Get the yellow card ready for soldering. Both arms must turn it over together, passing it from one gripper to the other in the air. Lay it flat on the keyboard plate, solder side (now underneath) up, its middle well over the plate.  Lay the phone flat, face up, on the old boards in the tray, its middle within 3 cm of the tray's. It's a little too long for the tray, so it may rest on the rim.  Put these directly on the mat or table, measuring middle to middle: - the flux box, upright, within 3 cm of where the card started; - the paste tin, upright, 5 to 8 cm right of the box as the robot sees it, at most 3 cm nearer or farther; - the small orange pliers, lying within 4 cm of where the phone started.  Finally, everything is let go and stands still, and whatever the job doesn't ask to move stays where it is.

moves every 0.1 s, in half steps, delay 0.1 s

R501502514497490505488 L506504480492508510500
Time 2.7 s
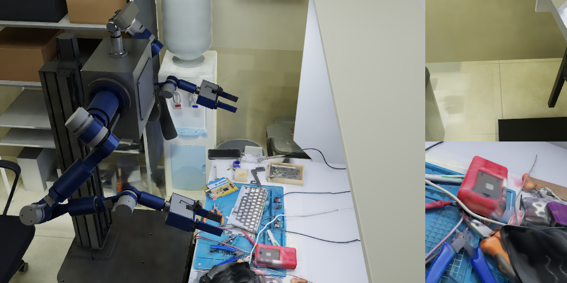C535 R507789540593536491502471404087e365772537 L528788736593535491490500400086e388776753

R503498528495480507488 L510508466483516519500
R508498551491460516500 L513514430478528537500
R510500573486444525500 L514518400475536552500
R507500580487438527500 L493514387494524552500
R505502580489434527500e643420355 L471516388512510551500
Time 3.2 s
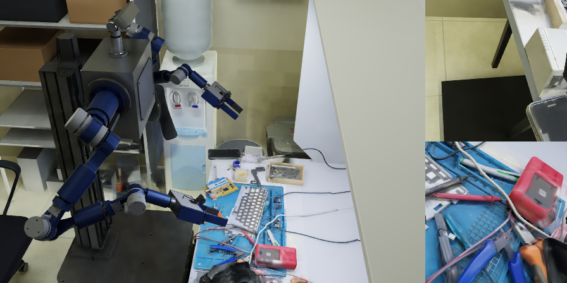C535 R508791553584551519539469413075e380766511 L529793717572560466475477406086e415779769

R505504578489432527500 L447516394529486545500
R508500576491432526500 L430510397544468538500
R502504575493430526500 L441500426537466525500e578498300
R506500572496428523500 L462494448523476514500
R506502572498428521500 L479500477510488508500
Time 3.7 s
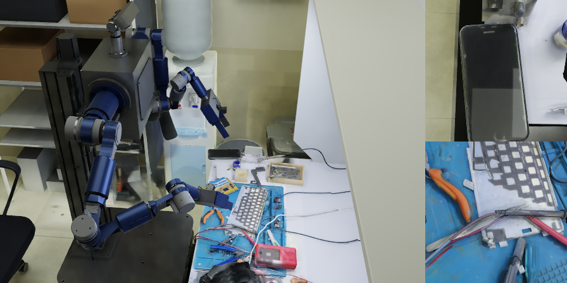C535 R508795573540572556590480461075e419750491 L515797692549587496498497400086e451785733

R504500577498426521500 L495500493
R503500569497426519500 Le476504480
R503500569497428515500 Le471504475
R503502550498448511500
R504498534499468506500
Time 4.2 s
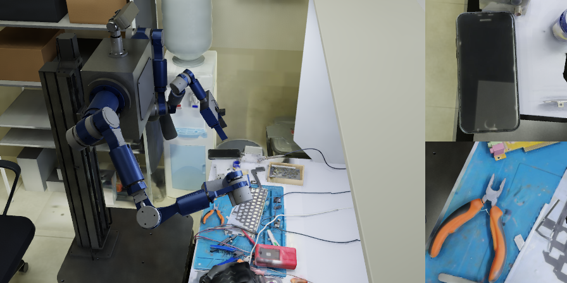C535 R507797591483576562596498528075e455754513 L513797690547588500501499400086e449784724

R503500516498486502500
R503498506 Le488502490
Le490502492
hold
hold
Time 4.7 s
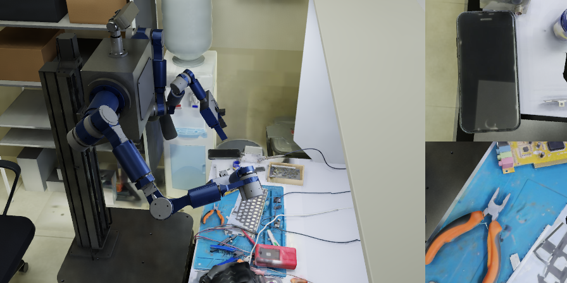C535 R507798594475576560593500538075e462752520 L513797691547588500501499400086e447784723

hold
L492514501
L486528501500498502500
L469558500501498506500
L457580498501500508500e413516514
L457586498501500508500e406512510
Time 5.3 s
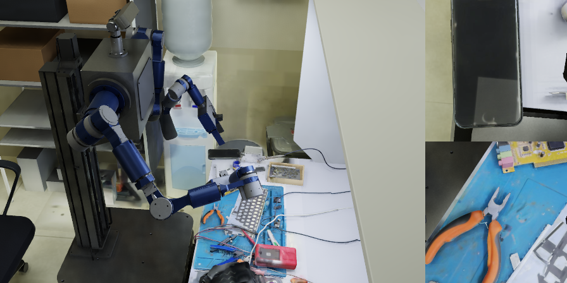C535 R507798594475576560593500538075e462752520 L509806690545589500502500400086e440786726

L461584497500498508500
L476566501
L488552502
L494534501e463498497
L496520501e467496486
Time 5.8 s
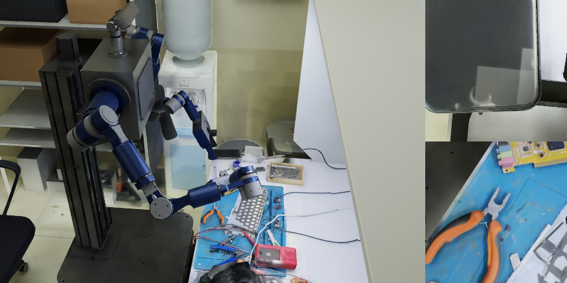C535 R507798594475576560593500538075e462752520 L502824690541591501502500400086e425788730

L498508498500500500460
L500502500500500500460
L500500500500500500460
L500500500500500500460
L500500500500500500460
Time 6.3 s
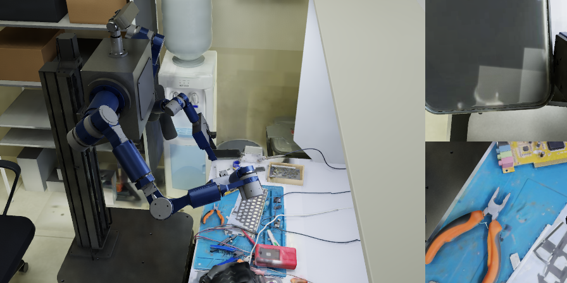C535 R507798594475576560593500538075e462752520 L502825690541591501502500400072e422788728

L496490501
L494480501
L492450500
L492426500e506490444
L508424488500504500490e520486431
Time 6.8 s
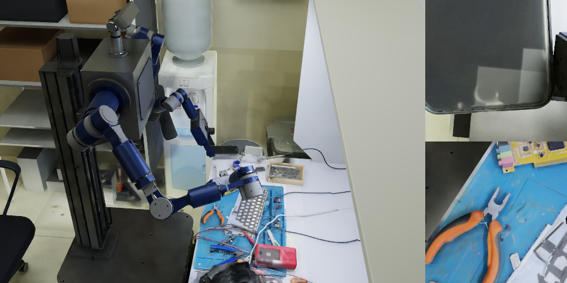C535 R507798594475576560593500538075e462752520 L500816690541591501502501400072e425787724

L520430476498508500490
L548460452498520498490
L571492432500530500490
L580508420500534500490e558480463
L588514414498534498490e561478466
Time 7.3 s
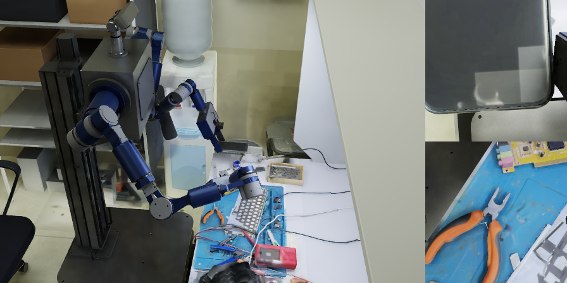C535 R507798594475576560593500538075e462752520 L514808676540591492480501402072e438782711

L588516414498532500490
L588514418500532500490
L592510426500522498490
L594508435500512500490
L592506448500498500490
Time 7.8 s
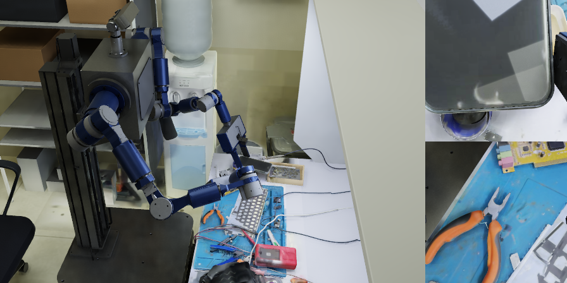C535 R507798594475576560593500538075e462752520 L535813657536592483458500409072e455775705

L591504456500484498490
L572504470500466498490
L558500483500450500490
L545502489500444500490
L538498495500440498490
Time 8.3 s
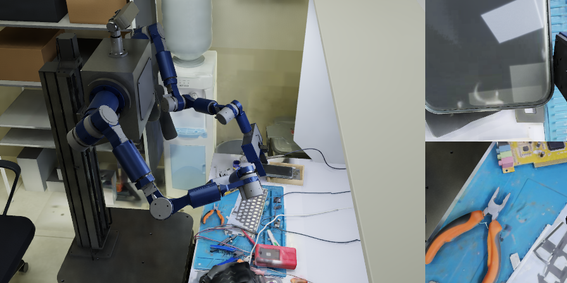C535 R507798594475576560593500538075e462752520 L556815648540592497494500400072e469759694

L526498497500458498490
L518496497502476500490
L510496498500488500490
L504494499
hold
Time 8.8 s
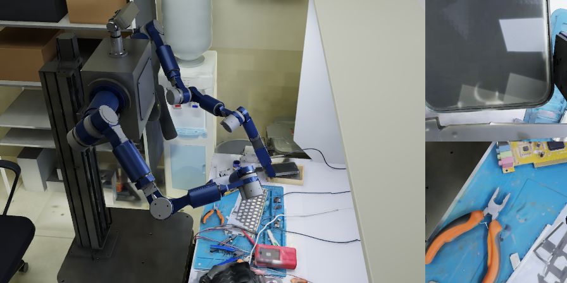C535 R507798594475576560593500538075e462752520 L560814648540591506517499401072e475748689

hold
hold
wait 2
R500512500500500500460 L502504502
R500526498500500500460 L504506501
R501554494500500500483 L509512504501500504490
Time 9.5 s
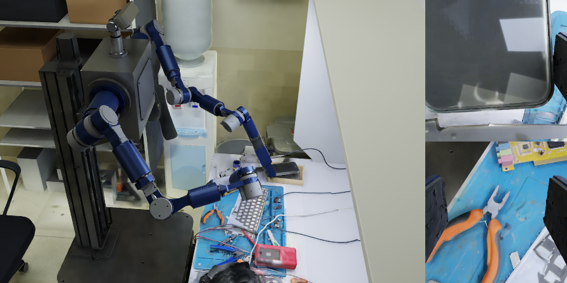C535 R507799594476576560593500538043e462752520 L560815648540592506517500401072e475748689

R500576492 L512514508
R499580492 L511508506498500502490
R499578494 L507508503
R499562496 L504504501500500502514
R500546498 L502500500500500502511
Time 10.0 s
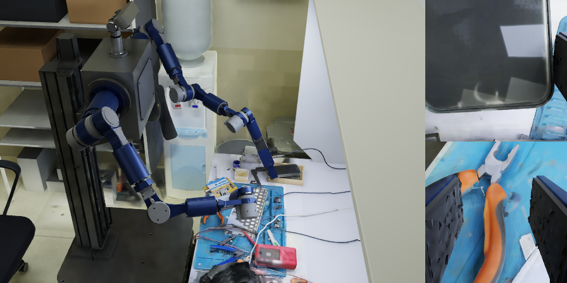C535 R507818592476577560593500537034e459757522 L562818649537593506516500401074e478746690

R500528500 L500498500500500500507
R500516502
R500508502500500500466 L496494499
R500502500500500500466 L492486500
R500500500500500500486 L482472499500510498500
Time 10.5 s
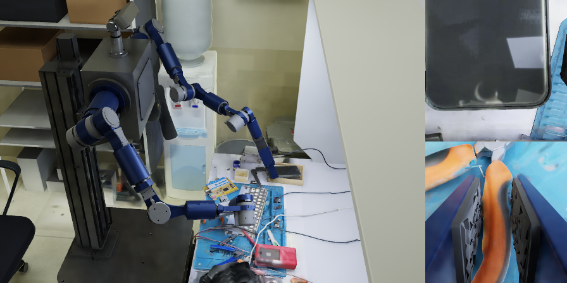C535 R507824592475576560593501538014e459759524 L562816649537593506517500401083e477746690

R500500500500500500487 L473462497500520498500
R500482500500500500487 L465466500499542496500
R500466500 L464464503499564492500
R501444514500502500490 L449458512495564487500
R503426526 L436450518493560483500
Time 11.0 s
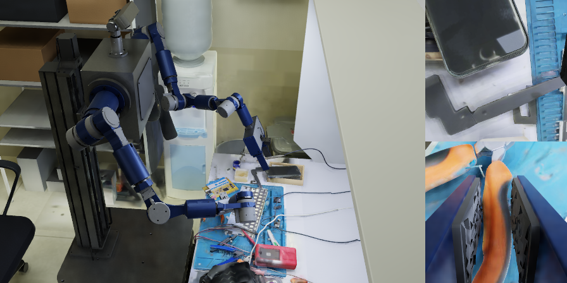C535 R507819592476577559593501537014e459758524 L555804649543590490477500403083e468761695

R504446564500508500490 L429448536493548485460
R506474599500516500490 L431450554493534485460
R506490619500516500490 L448466579494528491481
R506496629500516500490 L461490605498526498500
R508496637502518498490 L472494619500524500500
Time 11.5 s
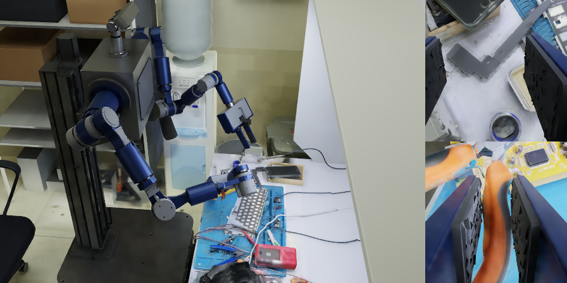C535 R509809618484577561597502524014e462760535 L538792667545583466439500421041e457777713

R507498635502518498490 L474500621502524502500
R505498633502518500490 L476498623500524500500
R505496633502518500490 L476498623500524500500
R507498633500518500490e499506602 L477498616500522502500
R508496637500518500490e496498609 L478498612500522502500
